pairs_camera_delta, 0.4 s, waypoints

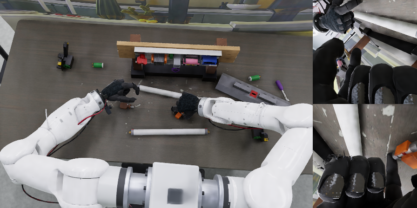R 115 35 1310, -15 52 84, 78 58 -22, 40, tips -7 -129 206, 0 -176 198, 2 -128 109, 15 -127 98, 24 -125 89. L -83 -32 1199, 91 41 3, 35 -82 45, 17, tips -9 147 188, -3 164 183, -18 123 105, -6 123 92, 0 126 80. Camera 1253, 1 -34 -94

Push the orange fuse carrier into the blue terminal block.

R: position x=+1 y=+2 z=-47 rotation rx=+2.8 ry=+2.1 rz=-0.6 grip=+3 index index_x=-1 index_y=-1 index_z=+0 | L: position x=+0 y=+0 z=+0 rotation rx=+0.0 ry=+0.0 rz=+0.1 grip=+2 thumb thumb_x=+1 thumb_y=+1 thumb_z=+0 index index_x=+0 index_y=+0 index_z=+0 ring ring_x=+0 ring_y=+0 ring_z=+0
